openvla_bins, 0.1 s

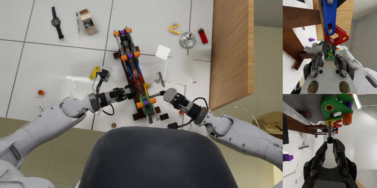R 100 0 891, -84 -53 14, -1 -23 -97, 18. L -33 -17 894, 95 -31 6, 0 -20 -98, 11. Camera 1030, 0 -21 -98

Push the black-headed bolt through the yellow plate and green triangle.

128 129 128 128 128 128 0 128 128 128 128 128 128 11
